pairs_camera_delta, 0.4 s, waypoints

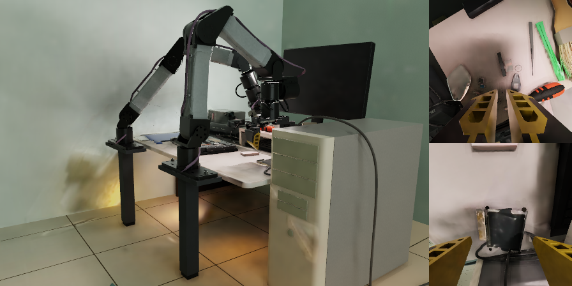R 178 4 1123, 4 98 18, 94 -10 32, 94. L 196 -90 1374, 40 89 21, 8 19 -98, 14. Camera 278, 0 -98 -19

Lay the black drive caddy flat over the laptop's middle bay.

R: position x=+0 y=+0 z=+0 grip=+1 | L: position x=-6 y=-11 z=-2 rotation rx=+0.1 ry=-0.2 rz=+0.7 grip=-1
